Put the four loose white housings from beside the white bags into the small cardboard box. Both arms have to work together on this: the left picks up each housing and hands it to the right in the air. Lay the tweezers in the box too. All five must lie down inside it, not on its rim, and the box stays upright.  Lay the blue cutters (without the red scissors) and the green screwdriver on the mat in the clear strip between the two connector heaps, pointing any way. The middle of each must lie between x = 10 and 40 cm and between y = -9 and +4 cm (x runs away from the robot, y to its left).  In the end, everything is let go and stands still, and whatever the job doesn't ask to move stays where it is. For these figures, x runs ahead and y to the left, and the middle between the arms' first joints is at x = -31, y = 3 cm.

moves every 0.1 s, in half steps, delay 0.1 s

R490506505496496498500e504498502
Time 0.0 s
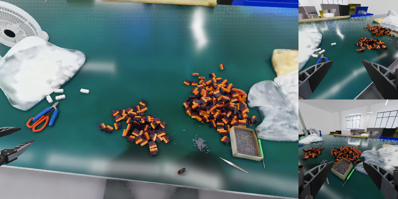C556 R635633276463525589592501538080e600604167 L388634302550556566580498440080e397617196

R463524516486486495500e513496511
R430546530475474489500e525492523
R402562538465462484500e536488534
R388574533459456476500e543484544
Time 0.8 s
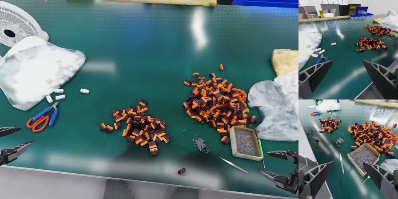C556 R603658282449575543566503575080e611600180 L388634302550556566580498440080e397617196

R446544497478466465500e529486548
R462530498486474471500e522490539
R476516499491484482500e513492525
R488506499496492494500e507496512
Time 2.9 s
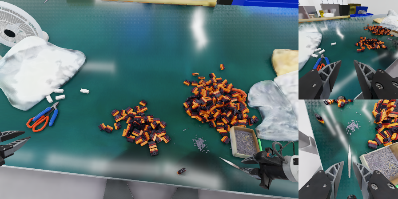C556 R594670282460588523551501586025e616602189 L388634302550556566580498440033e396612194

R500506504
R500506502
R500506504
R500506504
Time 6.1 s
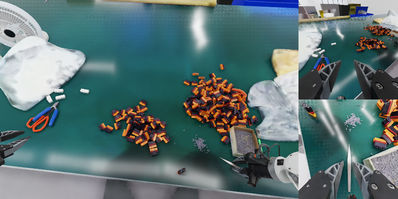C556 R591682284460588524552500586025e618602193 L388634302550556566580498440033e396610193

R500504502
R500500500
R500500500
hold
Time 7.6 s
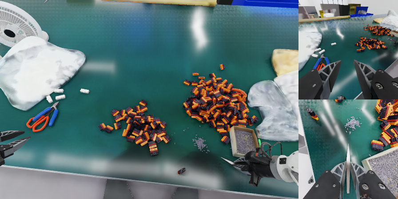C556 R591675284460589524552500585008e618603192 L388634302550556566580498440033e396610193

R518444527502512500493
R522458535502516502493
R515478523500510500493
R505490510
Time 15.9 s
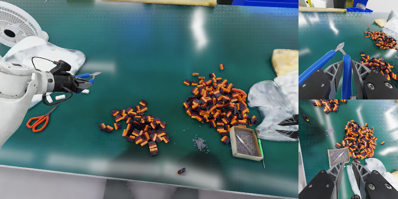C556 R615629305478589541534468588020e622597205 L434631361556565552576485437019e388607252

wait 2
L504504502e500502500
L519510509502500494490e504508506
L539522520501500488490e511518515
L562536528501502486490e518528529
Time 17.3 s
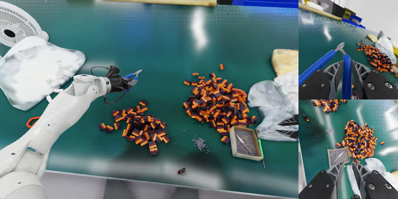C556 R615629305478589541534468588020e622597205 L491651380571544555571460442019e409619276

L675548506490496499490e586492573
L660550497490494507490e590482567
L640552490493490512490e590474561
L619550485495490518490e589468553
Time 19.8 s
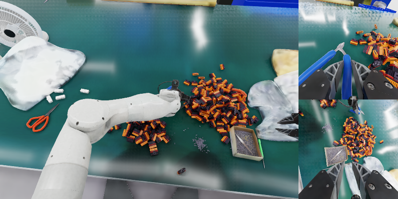C556 R619631310485589544530462587020e623596207 L539673379534565568593485467019e454603300

R522516563514490473500e506488526
R524514571516486467500e506484532
R523510577518482463500e506482534
R519506581520478461500e504478536
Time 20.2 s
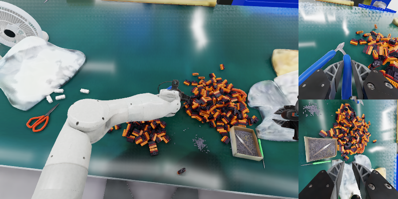C556 R624636323501585553512447584020e623594211 L539673379534565568593485467019e454603300

R513498583520474459500e504474536
R507500580520470457500e502470534
R496508572517464455500e500468532
R488508563515460455500e500462528
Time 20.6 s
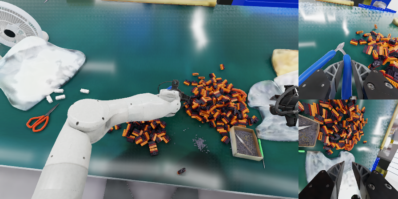C556 R627638339513574566477437574020e624588217 L539673379534565568593485467019e454603300

R482486561518456457500e498452526
R477468557520452457500e495446522
R476484535512450461500e493448516
R475508510504450464500e491448511
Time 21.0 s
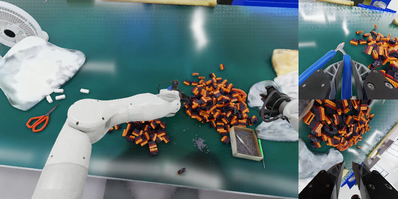C556 R622639348508564577437444554020e623580221 L539673379534565568593485467019e454603300

R481518491498450468500e490448507
R486524471492452472500e488448501
R499530452488456475500e488448497
R506534434483460479500e485450491
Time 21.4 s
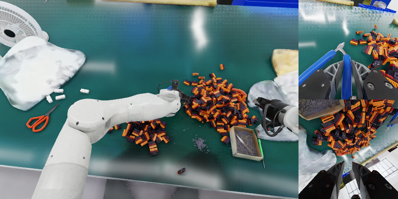C556 R619648342493568573413461529020e621571222 L539673379534565568593485467019e454603300

R517532421479466483500e485452487
R525530410477470487500e483456485
R530526404477476491500e483458483
R532522400476482495500e483462481
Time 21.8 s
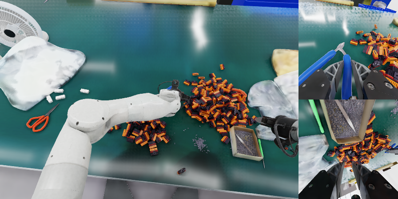C556 R622657322484580558405471513020e618563219 L539673379534565568593485467019e454603300

R532516402476486497500e485466481
R533508410480490497500e485472481
R527504420482494499500e487476483
R522500437486496499500e489480485
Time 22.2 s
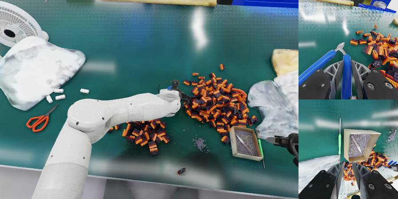C556 R628661303480588542404473510020e616558216 L539673379534565568593485467019e454603300

R517498453490498499500e491486488
R510498473494500500500e494490494
R503496490e498496498
R502498498
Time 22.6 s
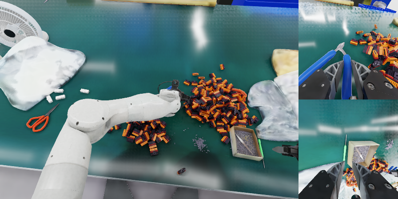C556 R630661296480590538404474510020e615556215 L539673379534565568593485467019e454603300

hold
hold
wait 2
R500508500
R500516498
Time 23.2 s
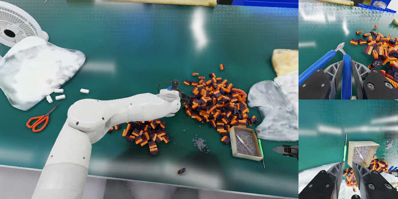C556 R630661296480590538404474510020e615556215 L539673379534565568593485467019e454603300

R498522498
R498524498
R498524498
R498520500
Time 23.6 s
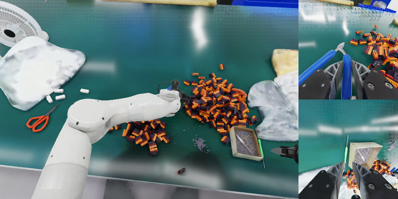C556 R630665296480590538404474510020e616558215 L539673379534565568593485467019e454603300

R498516500
R500508500
R500508500
R500510500
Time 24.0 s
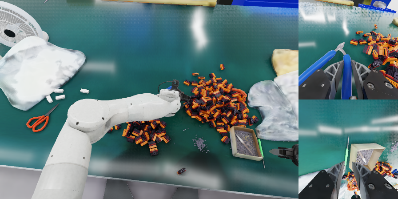C556 R630667296480590538404474510020e617560215 L539673379534565568593485467019e454603300

R498512500
R498512500
R498508500
R498504500
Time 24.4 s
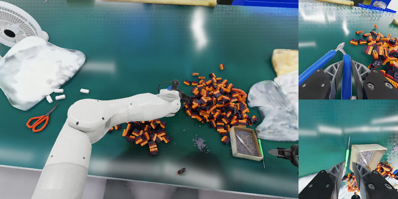C556 R630669296480590538404474510020e617561216 L539673379534565568593485467019e454603300

hold
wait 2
R500504502
R500508502500502498500
R498510502
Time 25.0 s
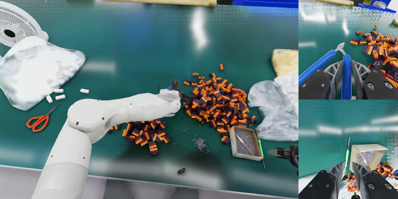C556 R630670296481591538404475511020e618562216 L539673379534565568593485467019e454603300

R494510502
R496508502
R498508502498500498500
R500508504
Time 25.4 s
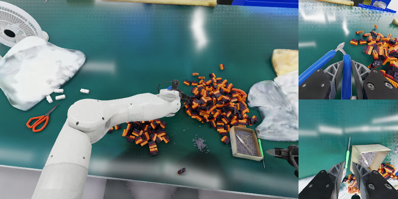C556 R630671297482591538404476511020e618563216 L539673379534565568593485467019e454603300

R496510502500502500500
R498512502
R496508502
R498508502500500498500
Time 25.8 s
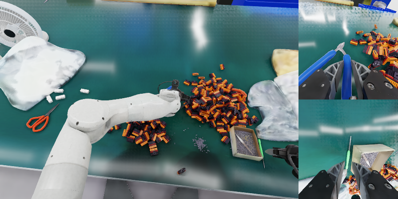C556 R630673298482591538404476512020e619564216 L539673379534565568593485467019e454603300

R500510502
R496510502498502500500
R496510502
R496508502
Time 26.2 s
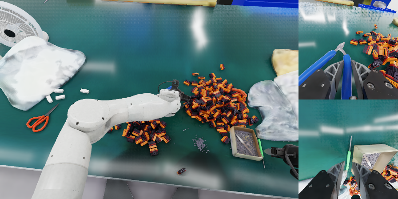C556 R630675299484591538403477513020e619566217 L539673379534565568593485467019e454603300

R498508502500502498500
R498508502
R494508502
R496510502
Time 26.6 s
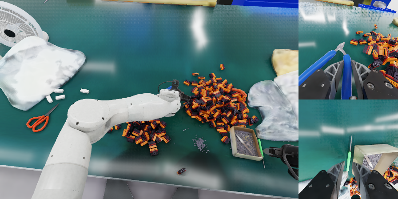C556 R629676299485591538403479514020e620567217 L539673379534565568593485467019e454603300

R498508502
R498508502
R498510502
R498510502
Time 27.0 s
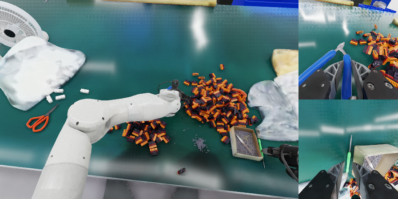C556 R629678300485591538403478514020e620568217 L539673379534565568593485467019e454603300

R498510502
R498508502
R498508502
R498510502
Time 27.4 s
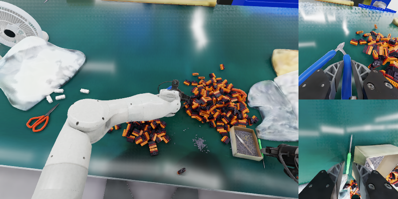C556 R629679301485591538403478514020e621570217 L539673379534565568593485467019e454603300

R498510500
R498508498
R500506498
R500506500
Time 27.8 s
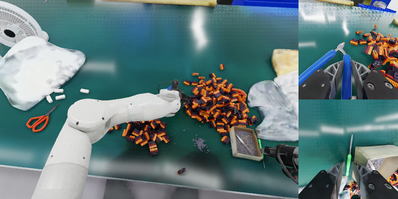C556 R629681301485591538403478514020e621572217 L539673379534565568593485467019e454603300

R500506500
R500508498
R500500500
hold
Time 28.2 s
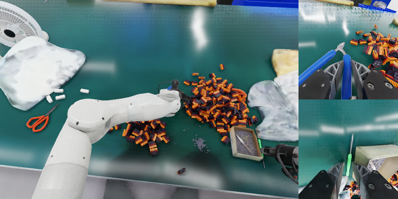C556 R629681301485591538403478514020e622572217 L539673379534565568593485467019e454603300

hold
hold
hold
L500512502
L500522502
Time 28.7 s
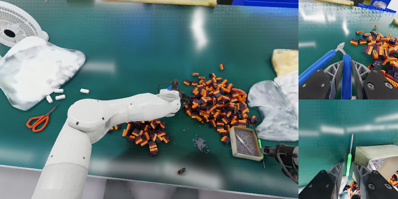C556 R629681301485591538403478514020e621572217 L539674379534564568593485467019e454603300

R508500500497504488500 L498530498500498500490
R514500497495508476500 L498530498
R514502495494510474500 L500524498
R514502495494510474500 L498518500
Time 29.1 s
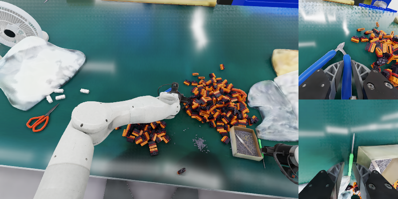C556 R631682301499593536402492520020e621571217 L539679379534564569593485468019e455606299

R506500498497504484480 L500510500500500498514
R498500500500500496480 L500506500500500498514
R500500500500500500492 L498502500500500500512
R500500500500500500494
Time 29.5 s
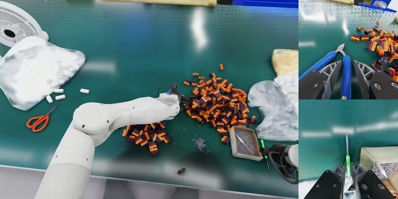C556 R632682300506594534402498522007e621570217 L539680379535564568593485467031e455606299

R500500500500500500494
R500498500500500500494
hold
R500480500 L496484500500498500500
R500464500 L492464500
R504440504 L462440504498484498500
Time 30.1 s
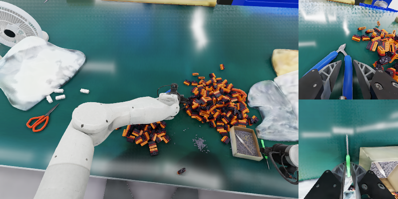C556 R632679300506594534403498522007e620567217 L538677379534564569594485468032e453605299

R504430504 L430430506496470498500
R481422515502488498494 L418424507498466496500
R457422525502478498494 L418424507498466496500
R436424536502468498494 L416426507496464496500
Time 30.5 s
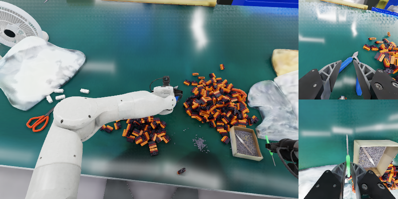C556 R627665302503594534401497515007e617559216 L521664381516566573598484492032e444598300

R424426540502464498494 L414424507498464496500
R420428541502462498494 L414424507498464498500
R420430539500462498494 L414426507498466498500
R420432539500464498494 L414424507498466496500
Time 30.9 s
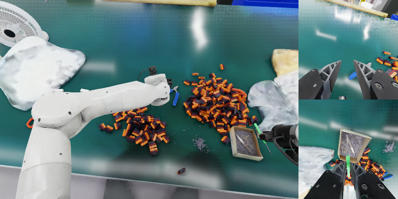C556 R610650311494594534401498487007e613553218 L502650382497568573597483519032e437592299

R420434537500464498494e472456534 L410424507498464496500
R420436535500462498494e460446542 L414424509498464496500
R426436536500462494494 L414424509498464496500
R426438536500464496494 L410424509498462498500e487444491
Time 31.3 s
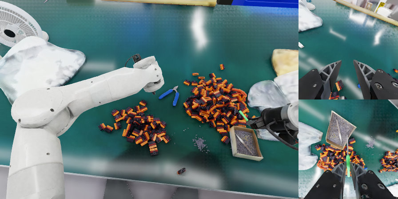C556 R593636319485593533408499461007e608546224 L483636383480571568588483544032e432585297

R424438537498464498494 L408424509498462498500e491436490
R442450529498472496494e450456543 L424434510500470500500
R459464522500480496494e454460535 L442452507500478498500
R481482511500490496494 L474478504498490498500
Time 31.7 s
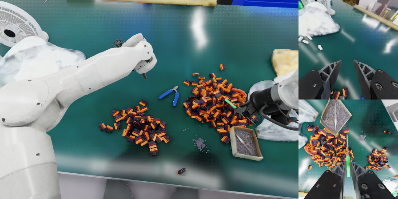C556 R579625325479593528418499443007e602540231 L468624384466572560576483563032e430577296

R496494506 L492490502e502482496
Le504484498
L500496502
hold
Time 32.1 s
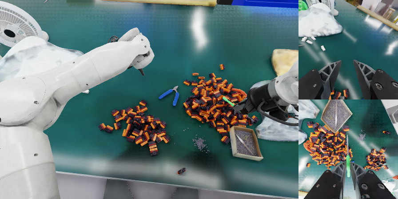C556 R579624325479594528419499442007e599538232 L467623384466573560575483564032e430575295

hold
hold
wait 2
L488516505500496498500e498506500
L453556519496486496500e496522502
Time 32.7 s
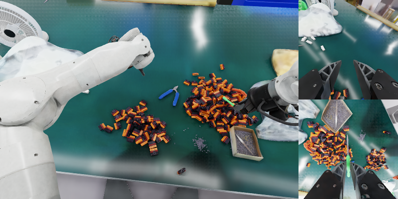C556 R579624325479594528419500442007e599538232 L467623385466572560575482564032e430576296

L404610530492474492500e492546504
L358652530490462493500e486564505
L323674518490456497500e486574503
L308672499492456502500e486576499
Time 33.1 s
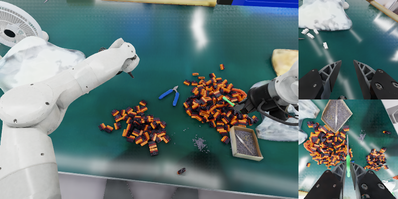C556 R579624325479594528419500442007e599538232 L442650391458577548557482580032e428585296

L309650481494460506500e486570493
L340614473496468508500e488556493
L397568478498480506500e494536494
L457528488498492502500e498514498
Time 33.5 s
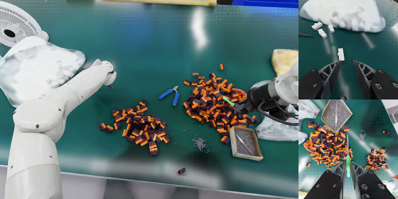C556 R579624325479594528419500442007e599538232 L411673388445576535539486591032e426596295

L492506496
hold
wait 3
R500502504e496500506
R501508518500496496494e487496523
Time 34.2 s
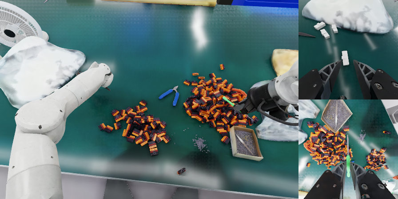C556 R579624326479594529419500442007e598538234 L410674387445576534538486592032e426597295

R498520538500492492494e475494550
R491534555499488488494e462496574
R478552565497482486494e449504595
R456568575497476486494e438516612
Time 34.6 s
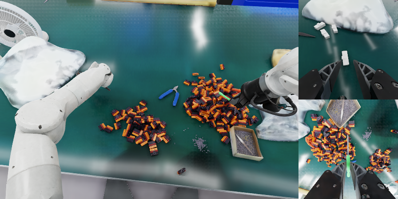C556 R577628337483594529425506435007e592539246 L410674387445576534538486592032e426597295

R430588576495470488494e429532622
R402608570494464492494e423550625
R377626555492460496494e419568621
R356636536490458501494e418582609
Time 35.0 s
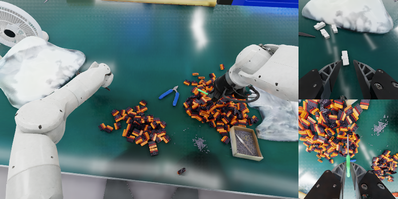C556 R558645353481595524443510418007e578546268 L410674387445576534538486592032e426597295

R345636515490458505494e419590593
R347628495490462509494e426588572
R363612482491468511494e437582554
R391586478493476510494e452566537
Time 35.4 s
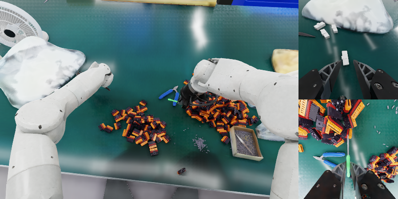C556 R528668355470595514467503406007e565561283 L410674387445576534538486592032e426597295

R433554482494486506494e471542520
R473524490496496502494e488518509
R496508496
hold
